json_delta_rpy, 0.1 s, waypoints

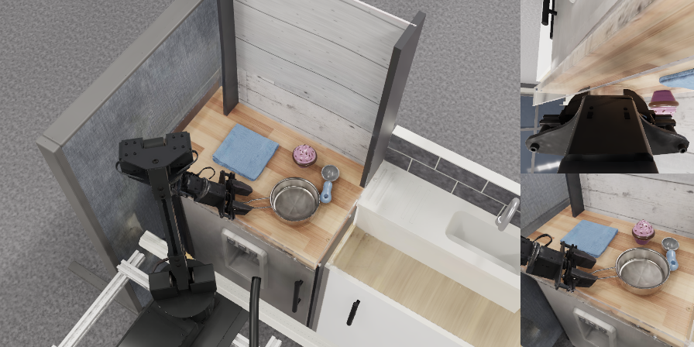R 224 28 30, 47 -67 -57, 82 57 1, 35. Camera -249 -329 1107, 43 29 -86, 55 -84 -1

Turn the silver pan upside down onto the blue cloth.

{"arm": {"position": {"x": 6.8, "y": 11.6, "z": -2.0}, "rotation": {"roll": -0.5, "pitch": 0.0, "yaw": -5.0}, "grip": 0.49}}
